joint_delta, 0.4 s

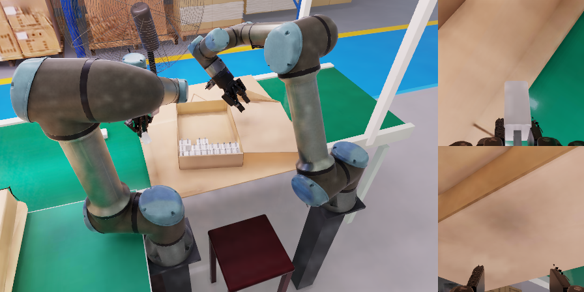R joints 107 -64 83 -68 -109 160, 429 -121 164, -49 -50 -71, 72 -70 0, 60. L joints 69 -94 126 -124 -85 -53, 439 306 123, 7 7 -100, -55 83 2, 22. Camera -547 330 906, 70 -24 -67, -32 -95 1

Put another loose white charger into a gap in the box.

R500500500500500500501 L249371592482666509478
